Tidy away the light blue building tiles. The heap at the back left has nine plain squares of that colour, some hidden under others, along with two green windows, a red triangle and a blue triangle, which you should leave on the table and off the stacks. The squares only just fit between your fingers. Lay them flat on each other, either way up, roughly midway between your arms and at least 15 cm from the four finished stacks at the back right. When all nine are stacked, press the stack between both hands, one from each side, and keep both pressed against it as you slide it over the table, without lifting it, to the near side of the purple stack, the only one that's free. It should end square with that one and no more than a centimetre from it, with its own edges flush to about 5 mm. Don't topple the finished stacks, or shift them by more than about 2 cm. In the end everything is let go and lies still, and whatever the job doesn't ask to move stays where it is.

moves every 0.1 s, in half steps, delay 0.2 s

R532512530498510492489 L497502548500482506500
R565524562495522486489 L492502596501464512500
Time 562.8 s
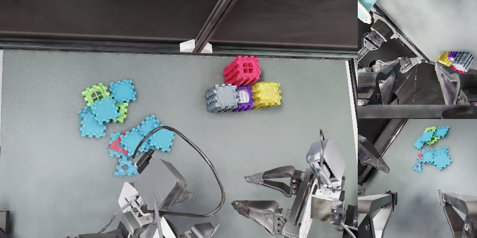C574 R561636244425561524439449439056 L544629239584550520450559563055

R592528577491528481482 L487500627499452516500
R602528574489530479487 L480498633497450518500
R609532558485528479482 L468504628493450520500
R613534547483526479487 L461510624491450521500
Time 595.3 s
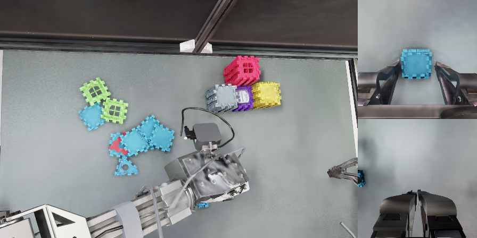C574 R619655252457590506410458493000 L552674242500598479401498489054

L490456541500456500500
L485466553500454500500
L481474555500454500500
L475484553500452502500
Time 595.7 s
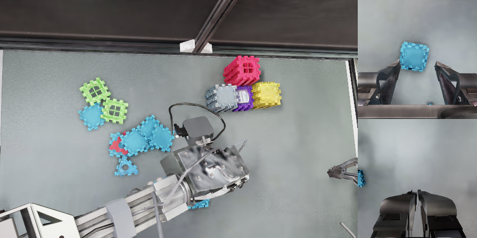C574 R619655252457590506410458493000 L551669245502598479405496470054

L475490553500452504500
L475492551500452504500
L473494549500454504500
L473492551500454502500
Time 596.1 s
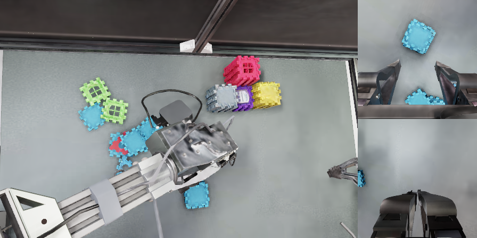C574 R619655252457590506410458493000 L547668253505598480417493445054

L473492553500454502500
L473494553500454504500
L473494551498452504500
L473498551498452504500
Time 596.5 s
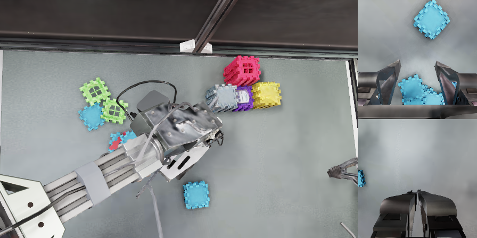C574 R619655252457590506410458493000 L543668261507598481436491424054

L471500546500456504500
L473502545500456504500
L476506533500472502500
L481510523500486500500
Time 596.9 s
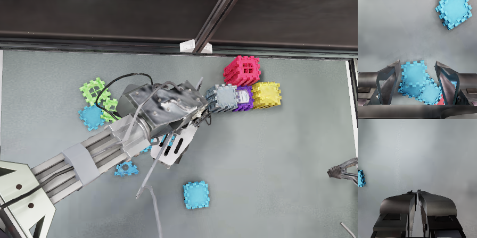C574 R619655252457590506410458493000 L538669270509598483462488408054

L485512511
L490510503
L492508502
L494504502
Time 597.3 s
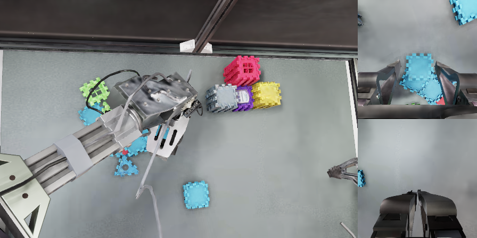C574 R619655252457590506410458493000 L536671272510598484467488406054

L496502502
L496502502
L496500502
L496500502
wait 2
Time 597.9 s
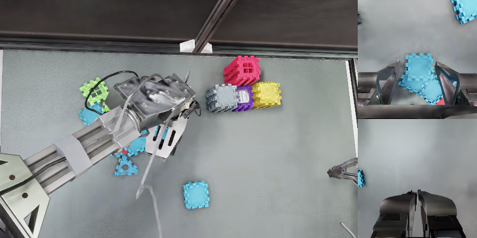C574 R619655252457590506410458493000 L535672272510598484468488406054

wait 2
L498504500
L496510500500502502500
L496514498
L494518498498500504500
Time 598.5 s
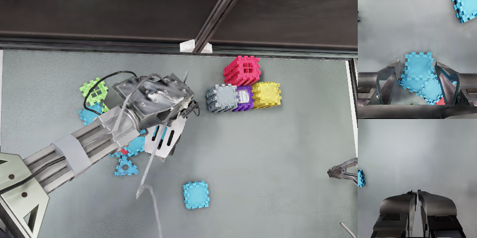C574 R619655252457590506410458493000 L535672272510598484468488406054

L496518498
L494520498498502506500
L496518496
L496516498498500504500
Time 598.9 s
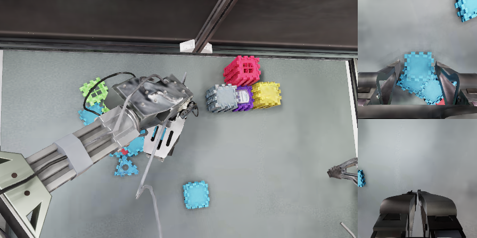C574 R619655252457590506410458493000 L534674272509598483468487406054

L498514498
L498514496498502502500
L498512498
L498510498
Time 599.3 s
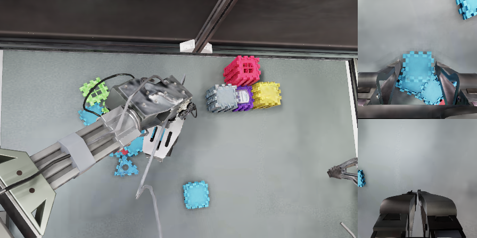C574 R619655252457590506410458493000 L534675271508598482468486406054

L498508500
L498508500
L500506498
L500504498
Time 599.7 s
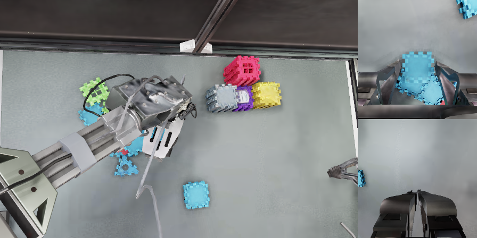C574 R619655252457590506410458493000 L534676271507598482468485406054

hold
hold
hold
L500500500500500502488
L500500500500500502488
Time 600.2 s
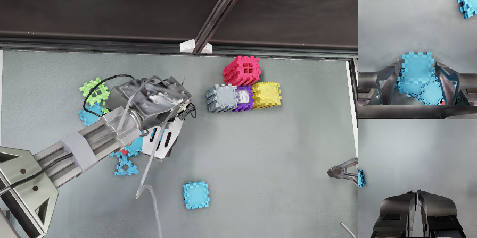C574 R619655252457590506410458493000 L534677271507598482468485407054

L502498502500500500492
L502500502500500500494
L502500502500500500494
L502500502500498500494
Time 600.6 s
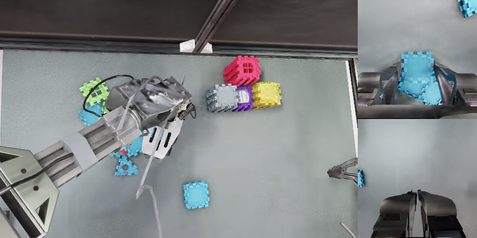C574 R619655252457590506410458493000 L533677271506598481468484407049

L500500502500498500504
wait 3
L502482500500502500500
L502466500
L506454494500518494500
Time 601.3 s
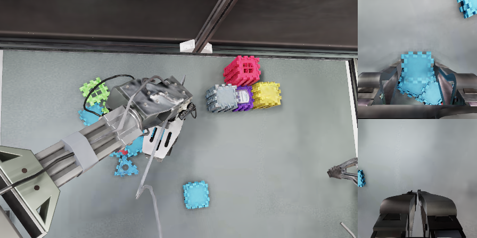C574 R619655252457590506410458493000 L534677271506598481468484407049

L513444487501532490500
L523450477501540486500
L530458466499542486500
L539468456499544486500
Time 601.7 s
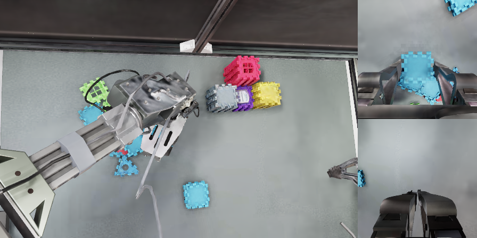C574 R619655252457590506410458493000 L534672270506598479457484411049

L541472450499546486500
L541478452499546486500
L539484452499544488500
L539490452499544488500
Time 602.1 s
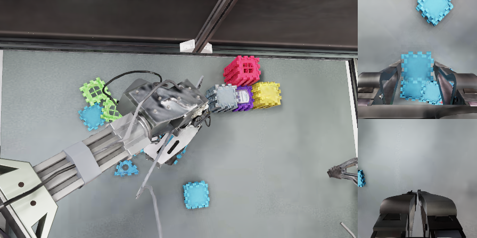C574 R619655252457590506410458493000 L539668264507597476432486428049

L537494452499544488500
L537496450497544488500
L537496450497544490500
L537496450499544490500
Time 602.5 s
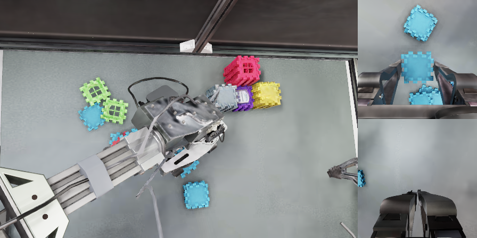C574 R619655252457590506410458493000 L544667258507596473417490445049

L537498450499544488500
L535500448497546488500
L535502448497546488500
L529506452499534490500
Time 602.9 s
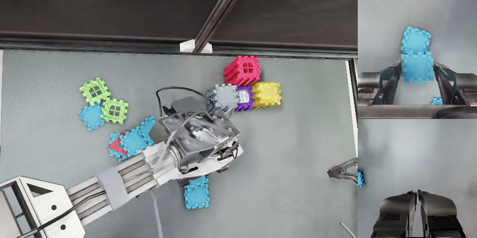C574 R619655252457590506410458493000 L550668251505595470405495469049

L525510455498524492500
L516512469500514494500
L507514476500508496500
L501514484
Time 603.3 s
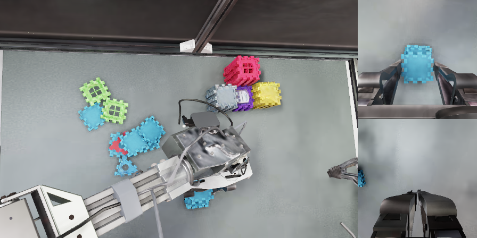C574 R619655252457590506410458493000 L554670244503594467401498486049

L495514486
L493514486
L493510488
L495508488
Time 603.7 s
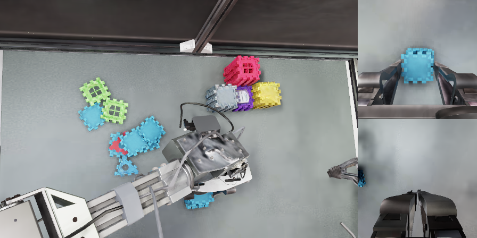C574 R619655252457590506410458493000 L554672243504595468401500487049

L499502488
L499500488
L499500490
L499500490
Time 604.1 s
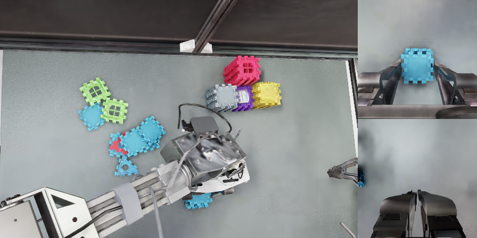C574 R619655252457590506410458493000 L554673243504595468401500487049

L500500492
hold
hold
hold
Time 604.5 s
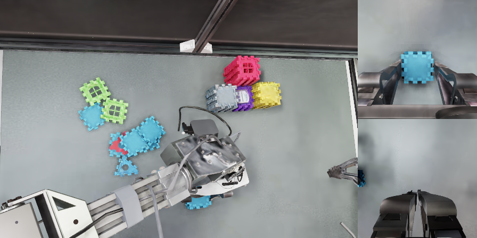C574 R619655252457590506410458493000 L553674241503594467401500489049

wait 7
L500498502500500500514
L500498502500500500507
L500498502500500500505
hold
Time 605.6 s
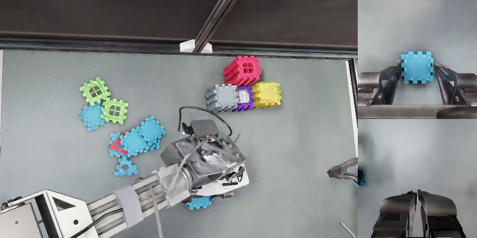C574 R619655252457590506410458493000 L553674241503594467401500489052

hold
hold
L500482502
L500466504
L488458527500484504500
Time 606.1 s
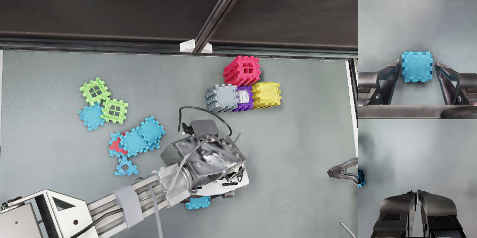C574 R619655252457590506410458493000 L553673241503594467401499489054

L475460549502470508500
L462474574501460510500
L453488585501456512500
L447502587499456514500
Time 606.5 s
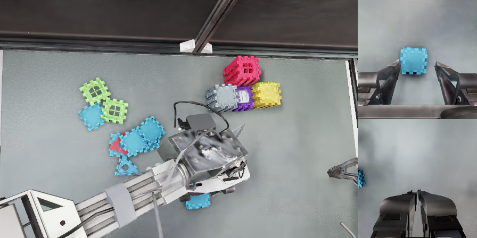C574 R619655252457590506410458493000 L551667245503594467402497480054

L445508583499456514500
L443510581499456514500
L443510581497456516500
L445512577497458516500
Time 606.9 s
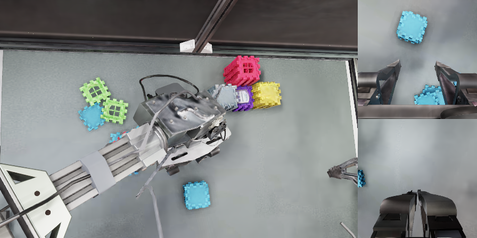C574 R619655252457590506410458493000 L543666259505595469411490455054

L448514575499460514500
L458520564499468510500
L467524550499474510500
L478528531500484508500
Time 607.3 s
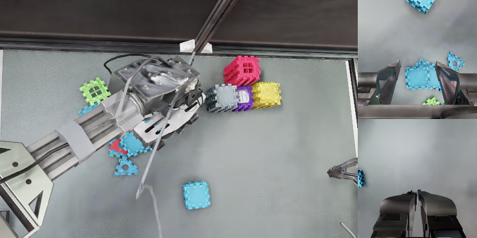C574 R619655252457590506410458493000 L533667272506595469425484435054

L485530517500492504500
L492530506
L492530500
L492526498
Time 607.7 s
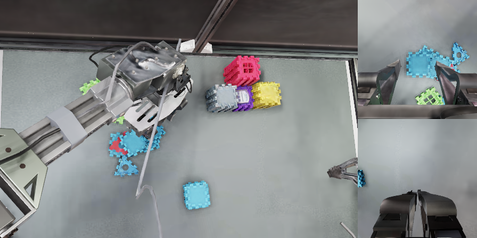C574 R619655252457590506410458493000 L530669277506595471431483429054

L492522498
L492520498
L492520498
L492518498
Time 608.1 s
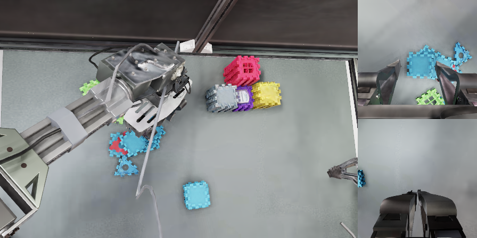C574 R619655252457590506410458493000 L530670277506595471432483429054

L494518498
L494514500
L496506500
L496504500
hold
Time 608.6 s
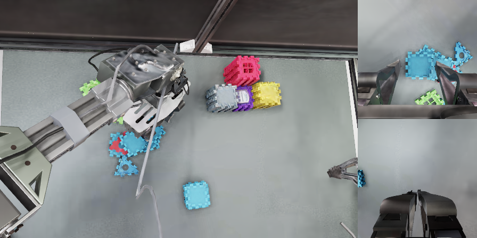C574 R619655252457590506410458493000 L529672277505595470432481429054

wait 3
L500506498
L498510498498500502500
L498512498
L498514498
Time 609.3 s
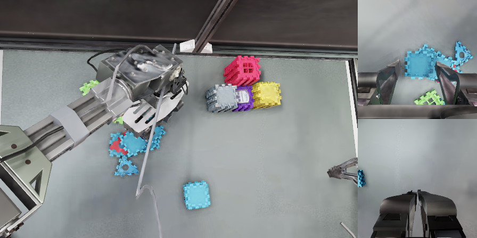C574 R619655252457590506410458493000 L529673276505595469433481429054

L498512498498500502500
L498512496
L498510498
L498508500498500502500
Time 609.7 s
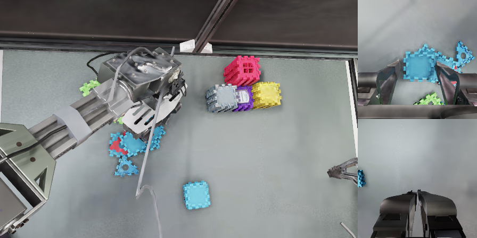C574 R619655252457590506410458493000 L528676276504595468433479429054

L498508498
L500506498
hold
hold
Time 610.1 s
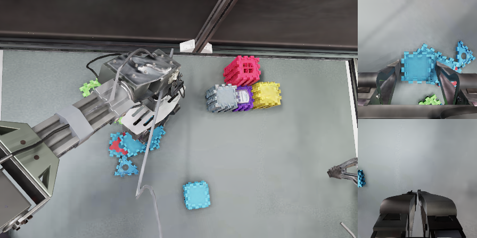C574 R619655252457590506410458493000 L528677275503594467433477429054

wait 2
L500502500500500500488
L500502500500500500488
L500502500500502502492
L500502500500500502494
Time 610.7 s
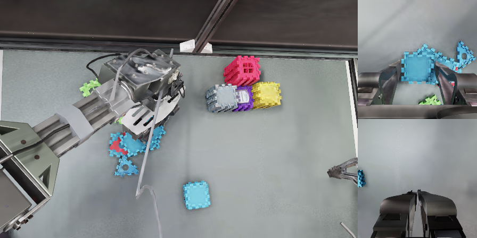C574 R619655252457590506410458493000 L528677275503594467433477429050

L500500500500500500494
L500500500500502500494
L500482500500502500504
L500462502500504500500
L515440487500516494500
L531422476503530486500
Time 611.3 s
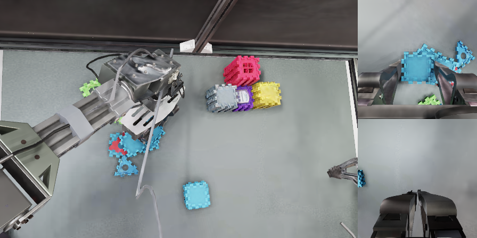C574 R619655252457590506410458493000 L527677275502594466433476430049

L553430453505538480500
L570446432505542478500
L577464420505544480500
L579472418505544478500
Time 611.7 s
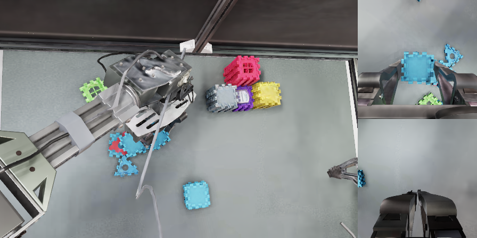C574 R619655252457590506410458493000 L531670270500594465421479442049

L579476418505544478500
L579480420503544478500
L575486424503540480500
L566492428503536482500
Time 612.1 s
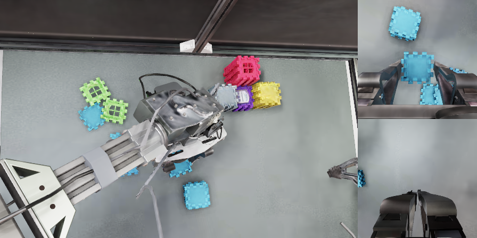C574 R619655252457590506410458493000 L543668256501594467407489466049

L554498441503528486500
L543500450501520488500
L524506467500510492500
L515508481500504494500
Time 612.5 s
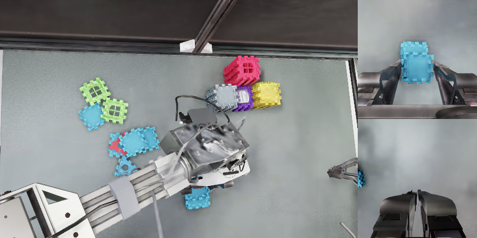C574 R619655252457590506410458493000 L553669244501594467401497487049

L505510488
L499510490
L497508490
L499506490
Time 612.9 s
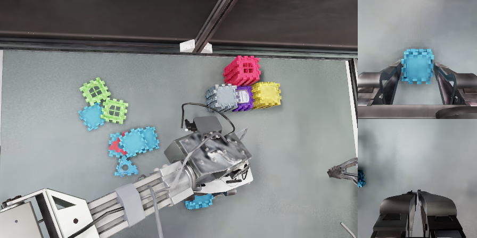C574 R619655252457590506410458493000 L554671242502595468401498489049

L500500492
L502496492
L502496492
L502496492
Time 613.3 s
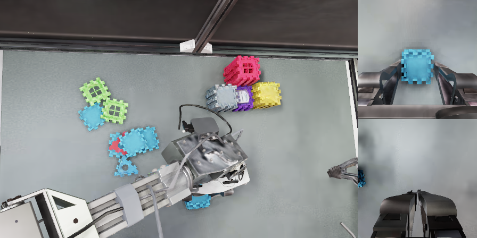C574 R619655252457590506410458493000 L553673242502595468401498488049

L502496492
L502494494
L502494496
L502494498
L502496500
L502496500
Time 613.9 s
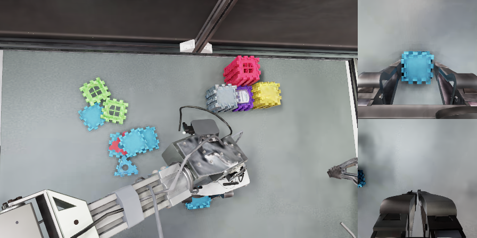C574 R619655252457590506410458493000 L553673241502594467401499489049

L500496500
L502496500
L500496500
L502496500
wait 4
L500498502500500500514
L500498502500500500507
L500500500500500500505
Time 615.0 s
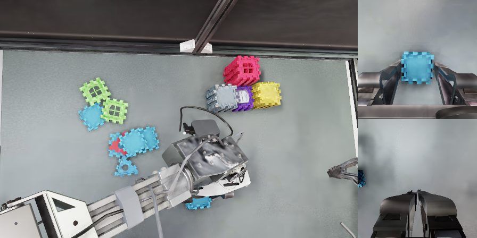C574 R619655252457590506410458493000 L554673241503594467401499489050

hold
hold
hold
L500484502
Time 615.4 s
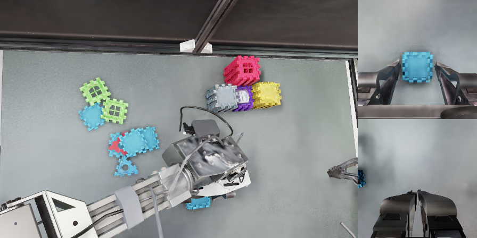C574 R619655252457590506410458493000 L554673241503594467401499489054

L498468502
L483460519502492500500
L470460538504484498500
L442474563506476500500
L423492584506470502500
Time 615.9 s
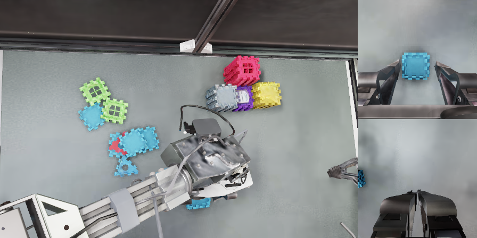C574 R619655252457590506410458493000 L552667241503595468401499488054

L410506593506466502500
L408512595506466502500
L409514591506466502500
L409514589506466504500
